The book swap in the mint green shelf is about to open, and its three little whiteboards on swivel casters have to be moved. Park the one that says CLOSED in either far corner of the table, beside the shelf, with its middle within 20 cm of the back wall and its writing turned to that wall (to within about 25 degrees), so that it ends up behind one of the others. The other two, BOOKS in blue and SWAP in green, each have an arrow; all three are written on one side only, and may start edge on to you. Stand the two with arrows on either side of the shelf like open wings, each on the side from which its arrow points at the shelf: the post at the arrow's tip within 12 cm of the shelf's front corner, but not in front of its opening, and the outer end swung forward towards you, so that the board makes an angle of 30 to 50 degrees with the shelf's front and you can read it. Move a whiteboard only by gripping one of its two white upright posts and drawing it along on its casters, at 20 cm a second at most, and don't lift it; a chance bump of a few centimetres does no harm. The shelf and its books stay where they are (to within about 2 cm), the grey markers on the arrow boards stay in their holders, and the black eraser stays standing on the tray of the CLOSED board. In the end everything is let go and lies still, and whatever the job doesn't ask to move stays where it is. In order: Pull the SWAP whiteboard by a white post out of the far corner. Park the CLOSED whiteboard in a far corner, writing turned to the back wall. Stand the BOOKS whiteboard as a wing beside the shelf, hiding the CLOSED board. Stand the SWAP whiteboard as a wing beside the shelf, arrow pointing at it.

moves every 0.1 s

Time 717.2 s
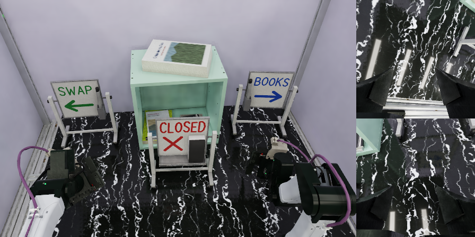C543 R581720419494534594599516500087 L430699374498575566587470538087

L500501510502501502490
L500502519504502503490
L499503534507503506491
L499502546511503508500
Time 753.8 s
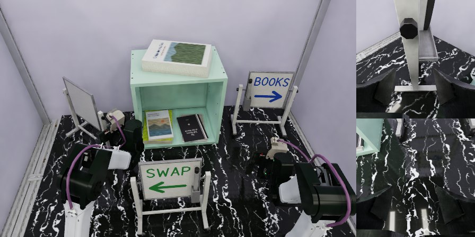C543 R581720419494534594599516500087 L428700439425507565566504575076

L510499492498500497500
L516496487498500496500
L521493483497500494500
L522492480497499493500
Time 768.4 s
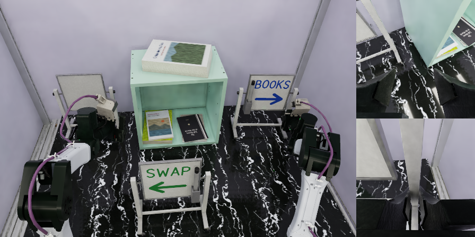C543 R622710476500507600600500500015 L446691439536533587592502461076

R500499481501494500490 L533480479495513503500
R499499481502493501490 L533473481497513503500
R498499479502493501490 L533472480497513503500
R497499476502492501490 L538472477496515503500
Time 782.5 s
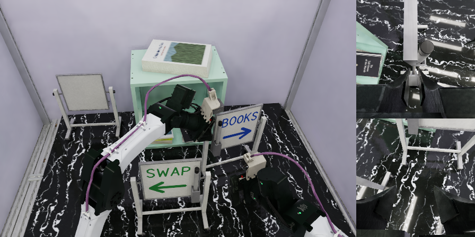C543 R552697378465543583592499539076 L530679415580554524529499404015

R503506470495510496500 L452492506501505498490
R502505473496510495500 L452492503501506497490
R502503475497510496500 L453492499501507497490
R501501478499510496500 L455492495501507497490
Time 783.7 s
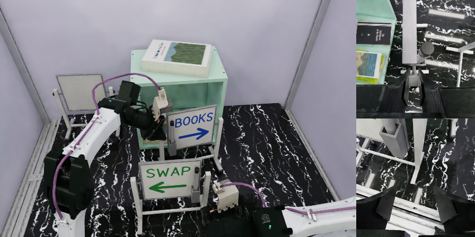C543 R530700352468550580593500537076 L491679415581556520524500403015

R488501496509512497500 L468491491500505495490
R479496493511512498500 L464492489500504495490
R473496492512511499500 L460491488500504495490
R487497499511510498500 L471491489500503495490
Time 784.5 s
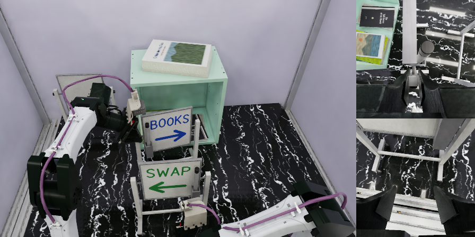C543 R508704343479546586597502523076 L471679412580556521525500403015

R479493503514506495500 L475491487500502494490
R477489504514505496500 L477491487500502494490
R474490505515504496500 L475491487500502494490
R475491507515504495500 L475492487500501494490
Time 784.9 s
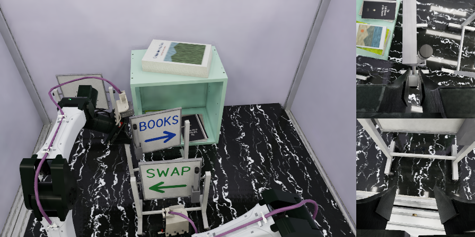C543 R496705341483543589598504517076 L462679410580556522527500404015

R476490508515503494500 L477492487500501494490
R474492511515503494500 L477492486500500494490
R475493515515503493500 L476492485500500494490
R476492517515503493500 L478492485501500494490
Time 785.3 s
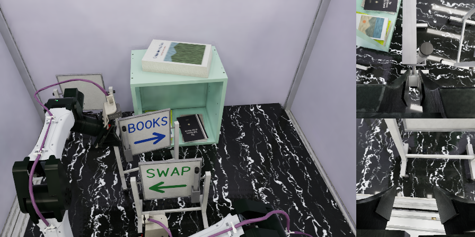C543 R482707340484539591599506514076 L452679407579556524529500404015

R476494525517503493500 L477492484501499493490
R479496533518503493500 L477492483501498493490
R482496536518503493500 L480492484501498493490
R485498539518502493500 L476491482501497493490
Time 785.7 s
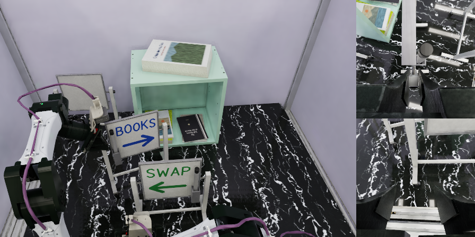C543 R472710345488533594599506511076 L443679403578557528534500406015

R485498540518500493500 L473491479501496493490
R490498539518499493500 L470492475501494493490
R495498538518499493500 L469491473501492493490
R500496535517500493500 L471491474501490493490
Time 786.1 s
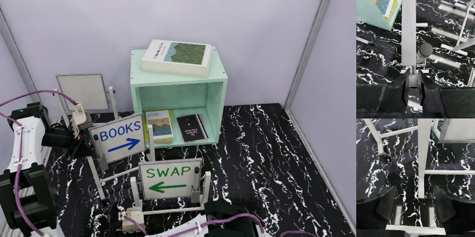C543 R468716354487525596599503513076 L432679396575557535542500409015

R502488530516501495500 L474491478502489493490
R502478523513502497500 L484491486502492493490
R505471522513504498500 L486491492503491493490
R509469521512505498500 L488491497503490493490
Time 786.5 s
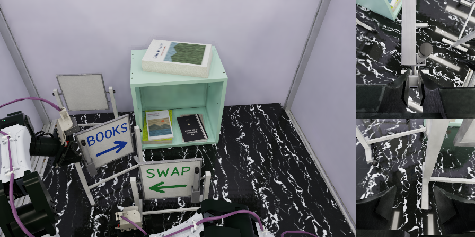C543 R464717359484519597599502516076 L424679391571557542551500414015

R514473520511505497500 L491492499503491493490
R518476520510506496500 L489491505503489493490
R518477518509506496500 L489491510503489493490
R519477517509507497500 L489492512503489494490
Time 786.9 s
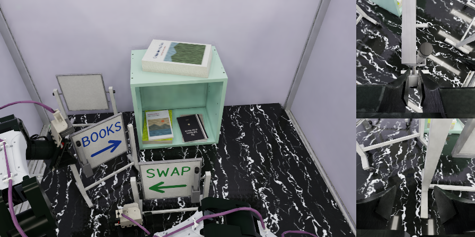C543 R465716362484515598599501516076 L421679390566556549559500419015

R518478514508507497500 L492492510503491494490
R519479513507507497500 L494492510503492494490
R519480512506507496500 L494492511503492494490
R521481512506507496500 L493492513503492494490
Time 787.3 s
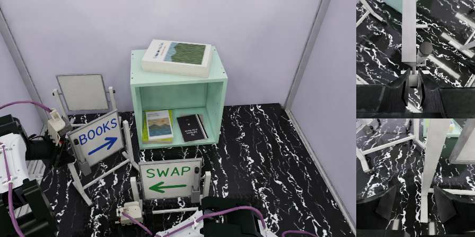C543 R465714364484512598599502516076 L419679391563556554565500424015

R522482513506507495500 L492492514503491495490
R522483512506507495500 L493492512503493495490
R520484510505506495500 L495493509503495495490
R518484509505506496500 L497493507503497495490
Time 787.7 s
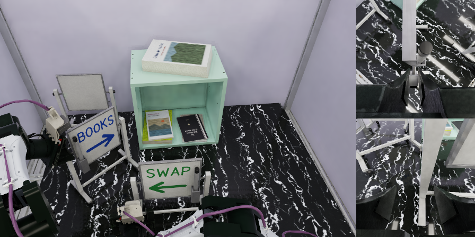C543 R466714365485510598599501515076 L417679393560556558570500428015

R518485508504506496500 L498493506503498495490
R518485508504506496500 L499493505503499495490
R519486507504506495500 L499493505503499496490
R517488507503506495500 L500493505503500496490
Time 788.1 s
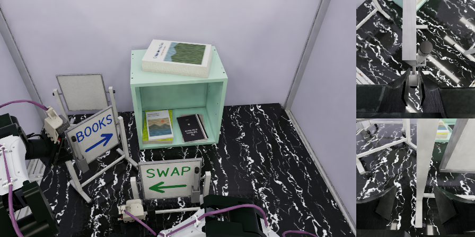C543 R468711366487508599599500513076 L416679394559555559571500430015

R511492505502504497500 L502493505503500496490
R506499502501502497500 L504493504503501496490
R502503500 L504494504502501496490
R501505499 L504494503502502496490
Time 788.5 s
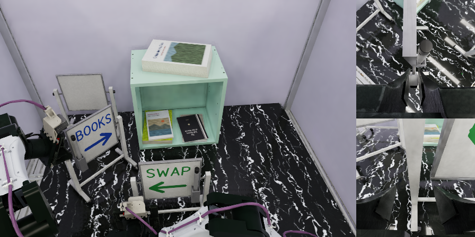C543 R470709367491507599600499510076 L416678394559554560572500430015

R500504499 L504495502502502497490
R500504499 L503496502501502498490
R499504499 L502498501
R499503499 L501499501
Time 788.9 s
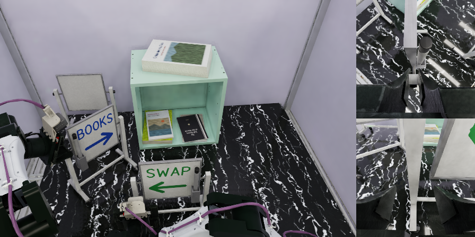C543 R470709367491507599600498510076 L416676395560552561571500430015

R499503499
R499503499 L501503499
R499503499 L501503499
R499503499 L501503499
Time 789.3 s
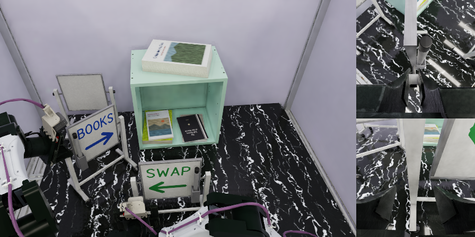C543 R470709367491507599600497510076 L416676395561551561570500429015

R499503499 L501503499
R499502499 L500503499
R499502499 L500503499
R498502499 L500503499
R498502499 L500502499
R499502499 L500502498
R499502499 L499502498
R499502499 L499502498
R499502499 L499502499
L500502499
R499501500500501500490 L500502499499499500540
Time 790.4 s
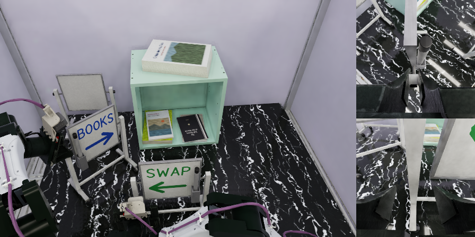C543 R470709367490507599599497510075 L417676395561551561570500429017

R498500500500501500490 L499502498499499500540
R497500500500501500481 L498502498499499500540
R496498500500501502481 L496504498498499502525
R495496500500501503481 L497505499498499503521
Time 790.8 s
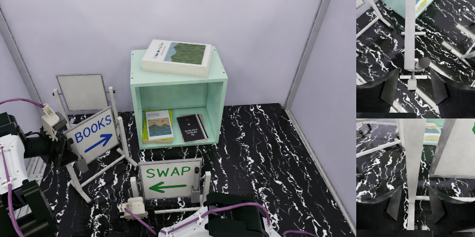C543 R471710367491508599599495510051 L417675395563549560570498429070

R495496501500501503481 L496504499499499503513
R495495501500501503481 L496505499499499503500
R496496500501501503481 L495505499499499503500
R498498500501501502481 L496505499499499503500
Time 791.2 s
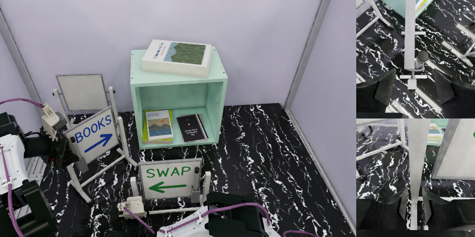C543 R470709367491508599600497509025 L417676395562550560570498429076

R500500500501501501482 L497504500
R503499504500501501485 L498503500
R506498506500501501488 L499502500
R513498511500502500493
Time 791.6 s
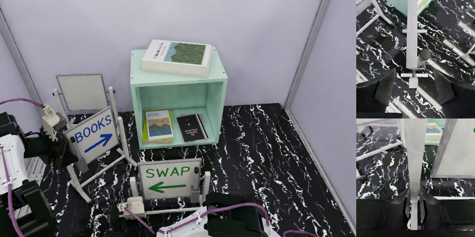C543 R469710367491507599600499509016 L416676395561552560571499429076

R519498515500502499493
R528498522500503498493
R535498528500503498490
R538498533500504498490 L501500499
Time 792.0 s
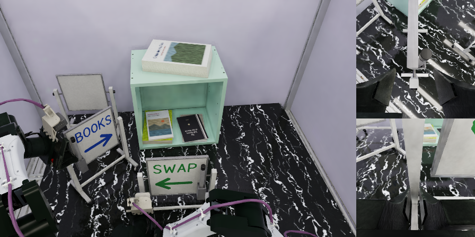C543 R476710373495507600600500505016 L416677395561552560571500429076

R539498533500504498490
R537498532499503498490
R537498530499503498490 L501499499
R537498530499503498490 L500499499
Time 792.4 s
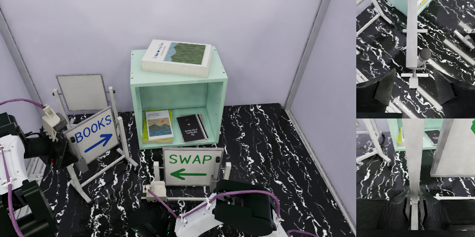C543 R487710383502506600600500498016 L416677395561552561571500429076

R536498530499504498490
R536498530499504498490 L499499498
R537498529499505498490 L499499498
R538498529499505498490 L498498497
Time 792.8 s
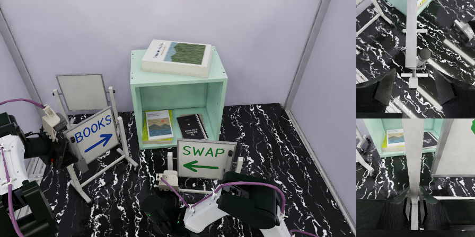C543 R498710392511506599599500489015 L416676395561552560571500429076

R539498528499505498490 L497497496
R539498528499506498490 L495496495
R539497528499506498490 L494494495
R538497528499506498490 L492491494
